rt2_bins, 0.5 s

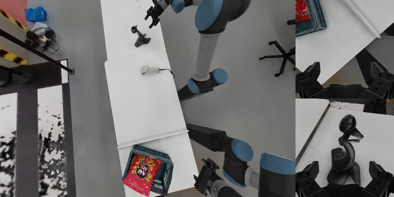R 409 -847 128, 73 20 -66, 24 -97 -3, 85. L 329 252 309, 1 -1 -100, -66 -75 0, 85. Camera 550 -79 907, -3 -15 -99, -98 18 0

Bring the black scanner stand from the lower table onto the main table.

0 136 110 115 128 126 130 0 128 128 128 128 128 128 0
